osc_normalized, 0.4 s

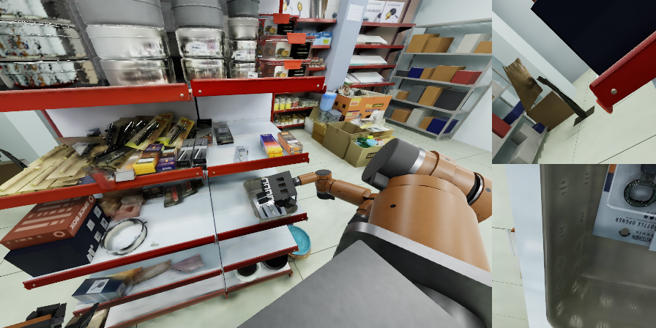R 593 -449 -260, 41 -14 -90, -69 -69 -21, 68, tips -95 -70 152, -116 -140 154, -92 -159 152, -38 -90 42, -19 -109 35. L 576 519 -345, 87 33 -38, 31 -94 -10, 151, tips -95 46 167, -183 208 114, -159 232 111, -37 91 42, -19 109 34. Base. Head -29 34. Camera 82 -26 426, 73 -39 -56, -48 -88 0

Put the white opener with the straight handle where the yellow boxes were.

[-0.022, -0.042, 0.000, -0.038, 0.008, 0.213, 0.10, 0.000, 0.000, 0.000, 0.000, 0.000, 0.000, 0.000, 0.000, 0.000, 0.000, 0.000, 0.000, 0.000, 0.000, 0.000, 0.000, 0.000, 0.000, 0.000, 0.000, 0.000, -1.00, 0.000, 0.000, 0.000, 0.000, 0.000, 0.000, 0.000, 0.000, 0.000, 0.000, 0.000, 0.000, 0.000, 0.000, 0.000, 0.000, 0.000, 0.000, 0.000, 0.000]
